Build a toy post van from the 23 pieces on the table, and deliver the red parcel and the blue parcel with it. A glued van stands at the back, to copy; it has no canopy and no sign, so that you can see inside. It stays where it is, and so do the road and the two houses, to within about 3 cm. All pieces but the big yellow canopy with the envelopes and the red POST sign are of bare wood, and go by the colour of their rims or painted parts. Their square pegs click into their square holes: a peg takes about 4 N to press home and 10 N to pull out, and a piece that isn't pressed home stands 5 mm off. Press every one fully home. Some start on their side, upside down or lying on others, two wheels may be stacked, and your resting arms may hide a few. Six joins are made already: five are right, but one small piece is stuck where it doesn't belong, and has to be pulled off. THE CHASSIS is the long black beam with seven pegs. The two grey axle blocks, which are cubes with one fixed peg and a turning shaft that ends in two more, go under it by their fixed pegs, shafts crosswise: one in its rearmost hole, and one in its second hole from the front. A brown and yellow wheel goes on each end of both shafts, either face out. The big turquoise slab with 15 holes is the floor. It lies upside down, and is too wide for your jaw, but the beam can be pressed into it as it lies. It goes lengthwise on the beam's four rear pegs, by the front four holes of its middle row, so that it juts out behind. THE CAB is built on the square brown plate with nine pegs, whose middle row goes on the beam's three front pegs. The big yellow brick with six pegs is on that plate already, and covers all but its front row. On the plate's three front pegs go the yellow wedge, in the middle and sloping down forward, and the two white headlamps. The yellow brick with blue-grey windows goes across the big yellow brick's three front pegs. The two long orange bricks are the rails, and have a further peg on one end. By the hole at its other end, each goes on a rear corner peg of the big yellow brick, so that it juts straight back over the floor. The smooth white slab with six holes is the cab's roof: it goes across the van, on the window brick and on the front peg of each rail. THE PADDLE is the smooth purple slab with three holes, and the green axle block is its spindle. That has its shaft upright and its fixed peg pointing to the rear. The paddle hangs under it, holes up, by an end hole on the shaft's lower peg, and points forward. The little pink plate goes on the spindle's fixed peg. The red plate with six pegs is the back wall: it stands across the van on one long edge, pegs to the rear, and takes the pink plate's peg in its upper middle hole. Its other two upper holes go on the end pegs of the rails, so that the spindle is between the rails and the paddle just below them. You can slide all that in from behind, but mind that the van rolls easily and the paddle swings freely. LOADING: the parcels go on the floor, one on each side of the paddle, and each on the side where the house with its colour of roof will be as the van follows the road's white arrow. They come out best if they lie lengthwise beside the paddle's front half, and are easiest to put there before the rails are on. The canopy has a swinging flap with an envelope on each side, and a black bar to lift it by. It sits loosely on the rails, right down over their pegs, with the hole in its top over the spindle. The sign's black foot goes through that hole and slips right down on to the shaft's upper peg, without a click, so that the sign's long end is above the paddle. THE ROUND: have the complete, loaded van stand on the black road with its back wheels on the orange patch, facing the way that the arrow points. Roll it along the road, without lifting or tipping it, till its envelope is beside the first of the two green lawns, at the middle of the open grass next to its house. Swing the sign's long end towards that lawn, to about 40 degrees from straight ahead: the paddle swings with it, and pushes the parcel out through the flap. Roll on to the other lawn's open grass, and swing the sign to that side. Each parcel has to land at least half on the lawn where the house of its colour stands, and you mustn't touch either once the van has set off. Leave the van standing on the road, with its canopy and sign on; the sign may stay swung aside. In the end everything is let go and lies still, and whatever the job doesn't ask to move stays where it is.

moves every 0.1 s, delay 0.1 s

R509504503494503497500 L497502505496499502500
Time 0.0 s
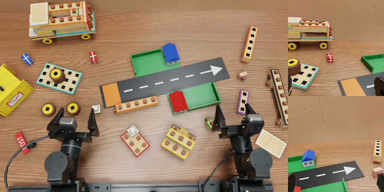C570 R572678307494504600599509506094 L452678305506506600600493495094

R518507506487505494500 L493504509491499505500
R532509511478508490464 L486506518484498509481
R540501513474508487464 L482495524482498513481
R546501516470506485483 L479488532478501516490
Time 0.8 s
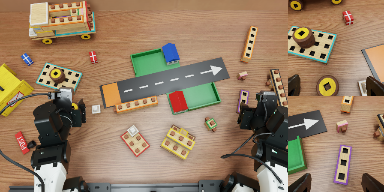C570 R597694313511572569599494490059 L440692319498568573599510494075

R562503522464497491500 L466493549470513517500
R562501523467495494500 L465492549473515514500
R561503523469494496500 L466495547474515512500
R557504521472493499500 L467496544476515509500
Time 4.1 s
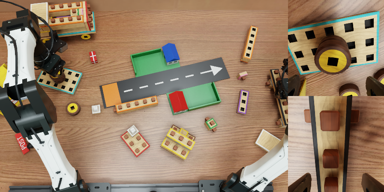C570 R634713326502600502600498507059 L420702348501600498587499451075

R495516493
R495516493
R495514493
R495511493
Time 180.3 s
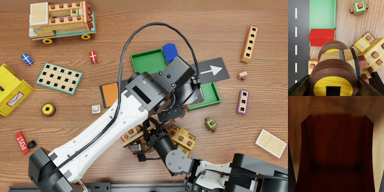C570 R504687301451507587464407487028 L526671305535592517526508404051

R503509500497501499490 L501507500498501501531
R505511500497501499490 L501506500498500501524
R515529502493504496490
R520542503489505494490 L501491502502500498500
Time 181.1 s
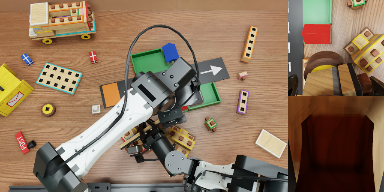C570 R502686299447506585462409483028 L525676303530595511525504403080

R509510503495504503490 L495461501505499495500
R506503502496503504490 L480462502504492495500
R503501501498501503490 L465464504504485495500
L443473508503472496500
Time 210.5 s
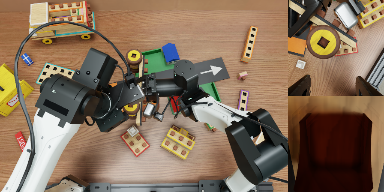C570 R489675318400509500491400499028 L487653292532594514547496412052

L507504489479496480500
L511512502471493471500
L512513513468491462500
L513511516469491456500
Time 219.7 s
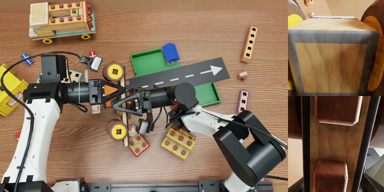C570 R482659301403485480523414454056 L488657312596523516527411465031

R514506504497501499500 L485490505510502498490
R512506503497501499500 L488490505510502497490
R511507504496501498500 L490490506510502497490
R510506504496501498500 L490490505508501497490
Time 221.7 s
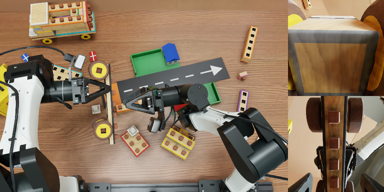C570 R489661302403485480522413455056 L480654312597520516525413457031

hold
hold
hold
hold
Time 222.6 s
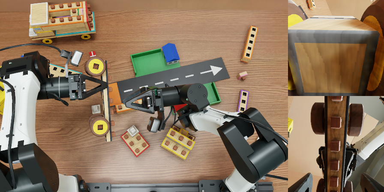C570 R489661303403485482521413456056 L475656317595528517532412466031

R497504501492501499500 L454557524454487530490
R494509502484502498500 L451560523451483532490
R482519506465505495500 L449561522451477533490
R471529509450507492500 L447561523453472534490
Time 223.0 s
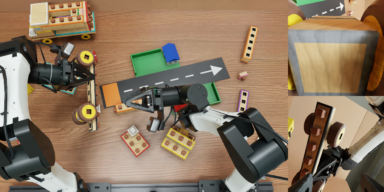C570 R488662304402485486519408466056 L461670327580559512558419507031

R463537512439511490500 L445562522456467535490
R461539517436514489500 L444561521459463535490
R461538519436518489500 L444559520463459536490
R461537522436520490500 L444558520467457536490
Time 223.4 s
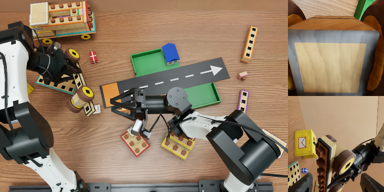C570 R476675304400497503504404528056 L445685337553584510569451553031

R459531524440524492500 L443557520471454537490
R458529525442527492500 L445556519475453537490
R457530525444530492500 L453554514480458533490
R457529525447533493500 L459551510485464529490
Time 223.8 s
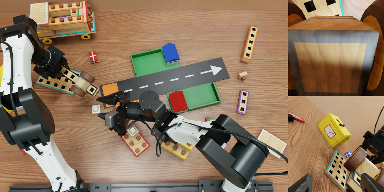C570 R463688308405523521503439579056 L430701346520598506547484587031

R456530525451537493500 L471541502489476522490
R455531524454540493500 L481533497491486515490
R455531524461543494500 L490523492492494510490
R455531524466545494500 L495521489491498508490
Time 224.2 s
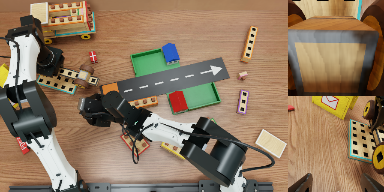C570 R449700313423553535529480594056 L423707350507600506530492595031

R458529523474544496500 L497520489491500506490
R460526522480543497500 L498520489492501506490
R468520519487536500500 L498519489492501506490
R473515516493529502500 L498518489492501506490
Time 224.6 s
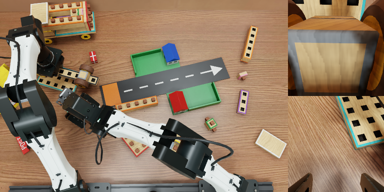C570 R437711317449573546563495578056 L423708349505600505529494595031

R483508511497519503500 L498516490493501505490
R489504507499511504500 L498511492495501503490
R493503504500506503500 L497505495497500502490
R494504501500503502500 L498500498
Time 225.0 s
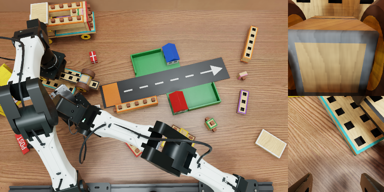C570 R434712320455573552574498567056 L423712347501600499530500595031

R493505500
R494507499
R495506499
R496504498
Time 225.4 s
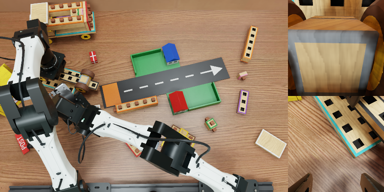C570 R433713321456573553576498566056 L422712347500600499530501595031

R497500499
R498498500
hold
hold
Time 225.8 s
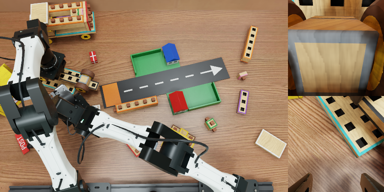C570 R433713320456573552575499566056 L422712347500600499530501595031

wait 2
L501502501
L501505501501500500490
L502507501
L503508500
L503508500
L503508500
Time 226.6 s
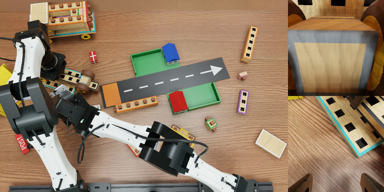C570 R433713320456573552575499566056 L422714347500600499530501595031

L503507500
L503506499
L502504500
L502503500
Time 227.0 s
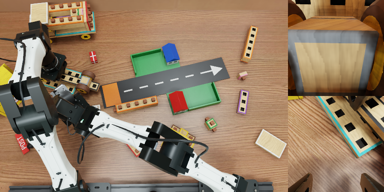C570 R433713320456573552575499566056 L423715347500600499530501595031

L502503500
L502503500
L502503500
L501501500
L501501500
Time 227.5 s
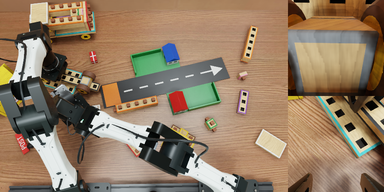C570 R433713320456573552575499566056 L423715347500600499530501595031

hold
hold
hold
hold
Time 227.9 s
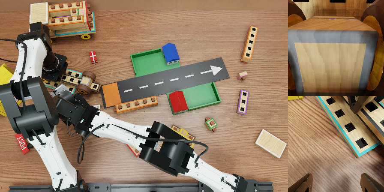C570 R433713320456573552575499566056 L423716347500600499530501595031

L500499501501501501490
L500499502
L500498501
L499498501
L499498501
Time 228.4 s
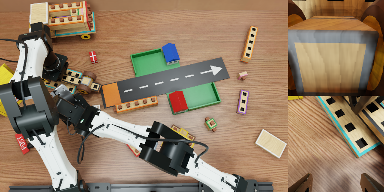C570 R433713320455573552575499566056 L423716347500600499531501595031

L499498501
L499498501
L499498501
L499498501
L499498501
L499498501
L499498501
L499498501
L499498501
L499498501
L499498501
L499498501
L499499501
L499500501
L499501501
L499502501
L500503500
L500504499499500499490
L500504498
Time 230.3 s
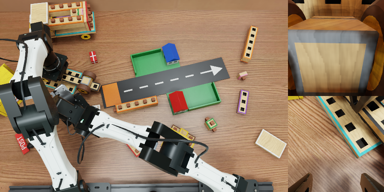C570 R433713320455573552575499566056 L423716348499600500531500595031

L500504498
L500504498
L500504498
L500504498
L500504498
L500504499
L500503499
L500503499
L501503499
L501503499
L501503499
L501503499
L500503499
L500503499
L500503499
L501503499
L500501499
L500499500500499500490
L500495500
L500492500
L498490500
L496487501
L493481502503500501490
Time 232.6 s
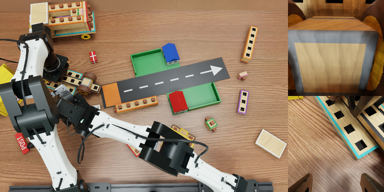C570 R433713320455573552575499566056 L423717346500600497531503595031

L490480501503500501490
L491483503504499501490
L493486505504499502490
L497488506504499502490
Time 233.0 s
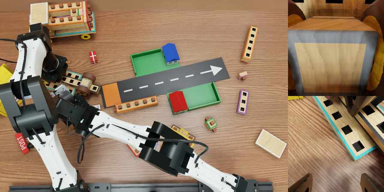C570 R433713320455573552575499566056 L423717345501600496532503595031

L499490506504499502490
L499491506504499502490
L499491505504499502490
L498491505504499502490
L498491504503498502490
L498491503503498502490
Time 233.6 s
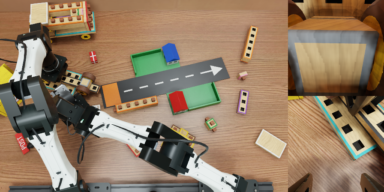C570 R433713320455573552575499566056 L423717346501600497532502595031

L498491503503499502490
L498491503503499501490
L498491501
L498491501
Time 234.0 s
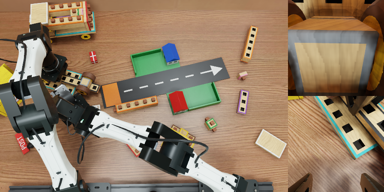C570 R433713320455573552575499566056 L423717346501600498531502595031

L499491501
L499492501
L499492501
L499493501
L499496500
hold
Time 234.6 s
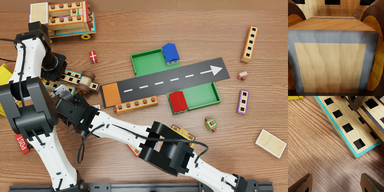C570 R433713320455573552575499566056 L422714347500600500531500595031

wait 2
L501501498
L501501498500501501490
L500502498
L499502500
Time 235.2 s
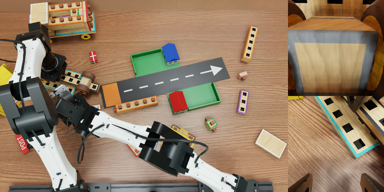C570 R433713320455573552575499566056 L422715346500600499531501595031

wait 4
L501500499499500500490
L502501497
L502501497
L502501498
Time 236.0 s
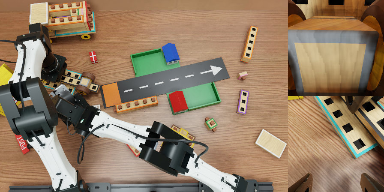C570 R433713320455573552575499566056 L422716346499600499531501595031

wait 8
L501499500
L501500500
L500501500
hold
L500502500499500500490
L500504499
L500505499
L500505499
L500505499
L501505499
L501505499
L501505499
L500505498
L500504498
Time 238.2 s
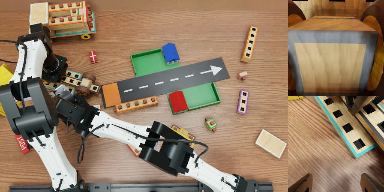C570 R433713320455573552575499566056 L423716346499600499531501595031

L500504498
L500504498
L500504498
L500504498
L500504498
L500504498
L500501499
L500498500501500500490
L500495500
L500491499
L498490499
L496488499
